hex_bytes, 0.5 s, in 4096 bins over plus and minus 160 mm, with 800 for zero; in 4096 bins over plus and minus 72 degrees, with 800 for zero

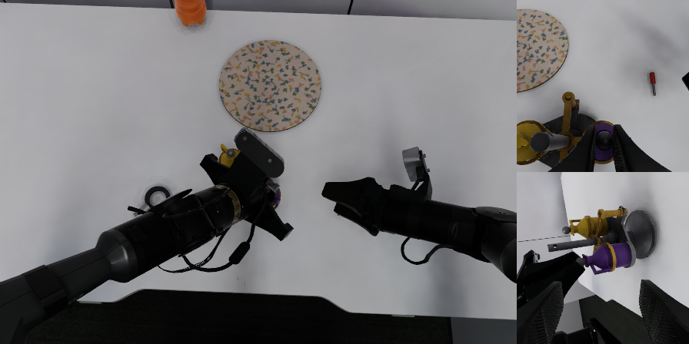R 121 723 193, -85 42 33, 38 91 -16, 60. L 13 727 215, 45 78 43, 72 -3 -70, 13. Camera 872, 0 95 31, 100 0 0

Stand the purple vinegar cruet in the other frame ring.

80080080080080080063F7FD7E97FC7CB82A7DFFFF
